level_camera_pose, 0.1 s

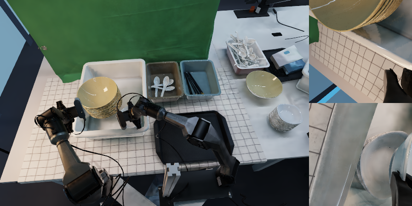R -141 854 444, -35 92 20, -37 -33 87, 3. L -405 736 399, -16 86 49, 34 51 -79, 16. Camera 990, -1 84 54, 100 2 0
R465714361465592520463467587003 L399684350484586549534551421016

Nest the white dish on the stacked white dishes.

R465716361468593516462471588000
